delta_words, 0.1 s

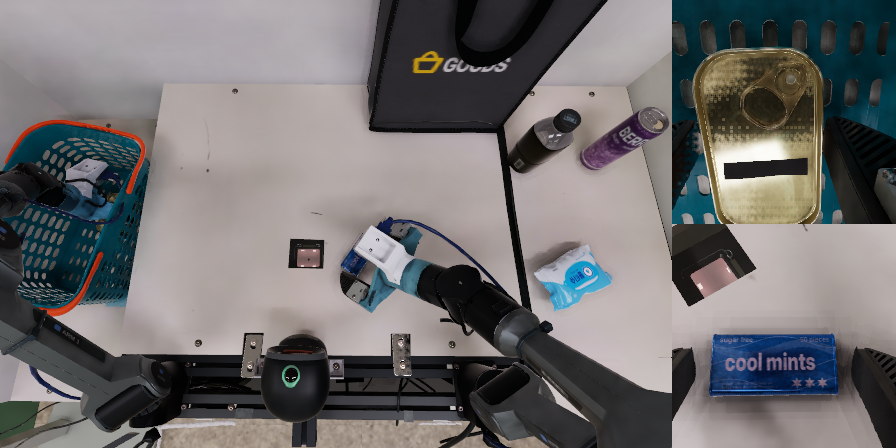R 55 658 127, -50 79 36, 57 -1 82, 95. L -532 798 249, 4 100 8, 97 -2 -24, 73. Camera 835, 0 96 28, 100 0 0

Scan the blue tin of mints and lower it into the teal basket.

R right 2 down 1 near 5 tipnear 1 open 1 L up 39 tipaway 0 open 1
